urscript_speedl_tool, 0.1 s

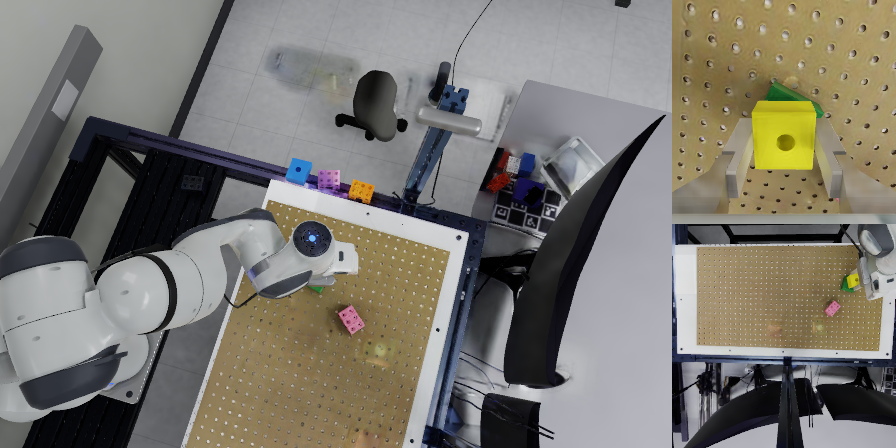R -55 1173 227, -3 100 1, 100 3 -3, 49. Camera 1236, 0 96 29, 100 0 0

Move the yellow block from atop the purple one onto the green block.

speedl(in_tool([-0.001, -0.004, 0.011, 0.00, 0.00, 0.00]), a=5)
rq_move(235)
